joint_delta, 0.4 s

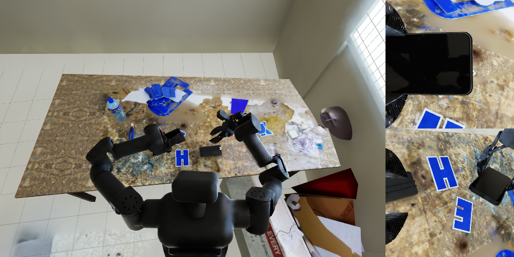R joints -43 -33 35 -96 1 53 85, 472 -102 137, -9 66 -75, 96 -15 -24, 51. L joints -75 49 -84 -120 85 77 42, 466 184 105, 55 3 -83, -75 -42 -51, 79. Camera -82 0 1311, 47 1 -88, 1 -100 -1

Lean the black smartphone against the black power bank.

R492537410591424550491499 L440374341464229469439460
